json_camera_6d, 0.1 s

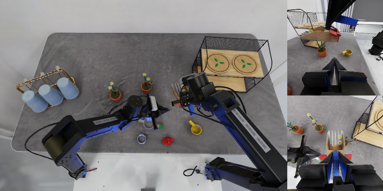R 180 5 733, -13 -6 99, 97 -23 12, 14. L 109 68 800, 93 -4 36, 19 89 -41, 0. Camera 887, -1 -41 -91
{"right": {"position": [0.180, 0.005, 0.733], "rotation": [-0.225, -0.970, -0.091, 0.965, -0.234, 0.117], "gripper": 0.014}, "left": {"position": [0.109, 0.068, 0.800], "rotation": [0.304, -0.454, -0.838, 0.194, 0.890, -0.412], "gripper": 0.000}}

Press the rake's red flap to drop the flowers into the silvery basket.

{"right": {"position": [0.161, 0.014, 0.734], "rotation": [-0.226, -0.957, -0.181, 0.958, -0.252, 0.136], "gripper": 0.000}, "left": {"position": [0.088, 0.085, 0.783], "rotation": [0.353, -0.459, -0.815, 0.203, 0.888, -0.412], "gripper": 0.000}}
